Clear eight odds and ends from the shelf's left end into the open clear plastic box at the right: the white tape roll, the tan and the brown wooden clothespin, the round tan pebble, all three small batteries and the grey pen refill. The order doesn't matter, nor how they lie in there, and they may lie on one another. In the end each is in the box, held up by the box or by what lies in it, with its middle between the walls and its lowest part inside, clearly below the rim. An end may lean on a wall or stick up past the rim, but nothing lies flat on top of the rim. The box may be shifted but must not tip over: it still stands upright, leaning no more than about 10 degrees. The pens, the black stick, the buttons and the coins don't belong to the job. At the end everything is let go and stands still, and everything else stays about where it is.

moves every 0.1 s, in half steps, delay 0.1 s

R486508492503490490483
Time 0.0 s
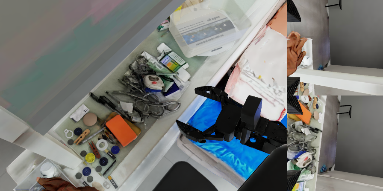C566 R524658312419532549552499586105e638601238 L448652229435526572574499567105e544602127

R474516485507480479483
R455516477511466472469e541520603
R445518471513456468476e538536632
R438518467517448470468
R439516470516448475477
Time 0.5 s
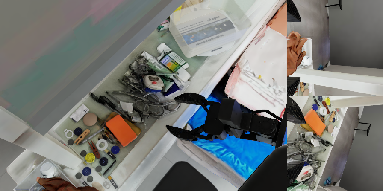C566 R515664306418549528522482596070e641606256 L448652229435526572574499567105e544602127

R439518470515446481468
R437516469517442486477
R442522472517444491469
R446522474515448494478
R458518481524456490485
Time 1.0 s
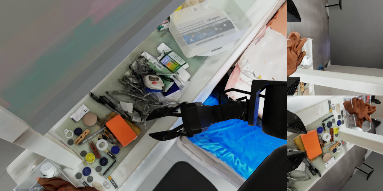C566 R500670297419558494472471591027e635616288 L448652229435526572574499567105e544602127

R466514488536464488494
R470510481542466487500
R470508476544464483500
R470506476544462483500
R469506478541462484500
